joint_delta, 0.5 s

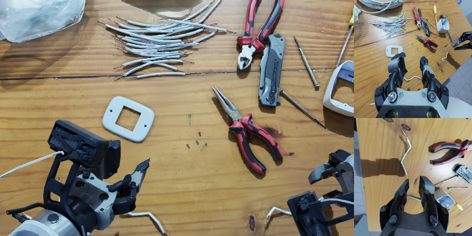R joints -75 -16 54 -126 -64 -57 43, 249 -236 63, 0 29 -96, 94 32 10, 25. L joints 108 -61 -66 -137 61 8 -42, 299 64 148, 62 -55 -56, -49 -83 28, 35. Camera 216 2 902, 19 -1 -98, -7 -100 0

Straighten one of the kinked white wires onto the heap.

R866513083510450499456500 L513496529508508486521490
